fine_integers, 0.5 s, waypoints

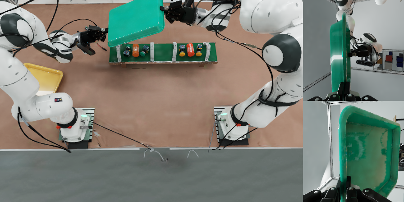R 472 -43 442, -1 96 28, 1 28 -96, 11. L 464 267 313, 2 -93 37, 2 -37 -93, 6. Camera -178 14 1068, 27 0 -96, -1 -100 -1
47227,-4348,44161,-12857,-91,0,1051,46379,26720,31303,-109,17445,-25775,566

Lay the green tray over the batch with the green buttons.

47129,-4432,44349,-12813,-56,20,4360,46384,26866,31257,-118,17456,-25789,0
